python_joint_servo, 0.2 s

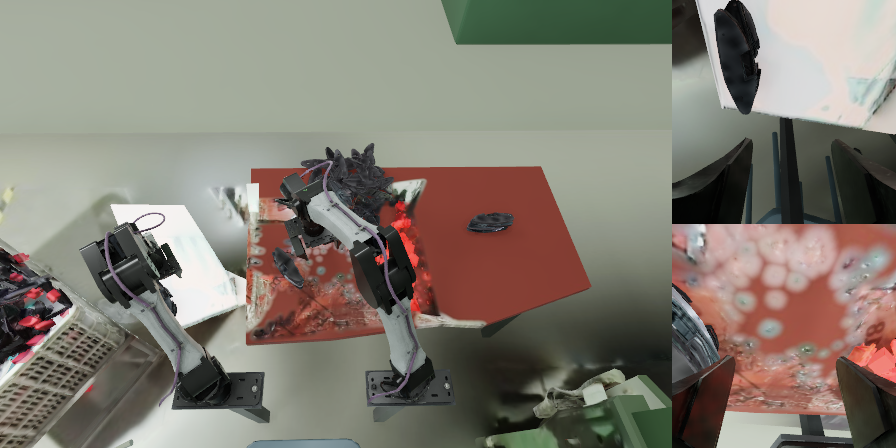R joints 34 121 102 -63 7 13, 344 -14 79, 18 -3 -98, 34 -93 9, 84. L joints 36 132 76 -19 3 3, 335 468 -93, 24 11 -97, 54 -84 4, 65. Camera -141 -41 969, 54 -2 -84, -2 -100 1
right.servo_j([0.595, 2.116, 1.781, -1.102, 0.127, 0.228])
right.gripper.move(0.084)
left.servo_j([0.632, 2.297, 1.323, -0.338, 0.053, 0.057])
left.gripper.move(0.065)

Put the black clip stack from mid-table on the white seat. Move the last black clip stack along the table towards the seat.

right.servo_j([0.504, 1.985, 1.676, -1.022, 0.185, 0.313])
left.servo_j([0.550, 2.116, 1.225, -0.381, 0.016, -0.063])
left.gripper.move(0.066)
